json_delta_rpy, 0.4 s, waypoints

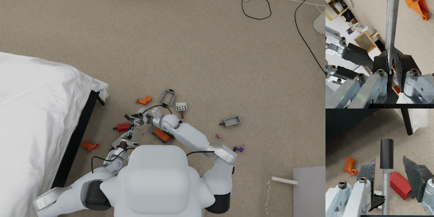R 420 197 275, 24 86 -46, 79 -44 -42, 37. L 380 186 237, 91 -27 -30, -8 60 -79, 11. Camera 43 -14 1495, 34 0 -94, 1 -100 0

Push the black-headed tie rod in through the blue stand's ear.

{"right": {"position": {"x": 4.6, "y": 22.9, "z": -11.0}, "rotation": {"roll": 0.0, "pitch": 0.0, "yaw": 0.3}}, "left": {"position": {"x": 0.1, "y": 0.1, "z": 0.0}, "rotation": {"roll": 0.1, "pitch": 0.0, "yaw": 0.0}, "grip": 0.00}}
